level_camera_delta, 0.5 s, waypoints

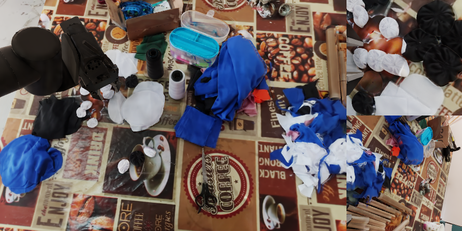R 437 495 106, -32 61 73, 92 1 39, 107. L -180 679 324, 0 100 1, 86 -1 51, 39. Camera 711, 0 94 35, 100 0 0

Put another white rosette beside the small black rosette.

L501520498500500500480
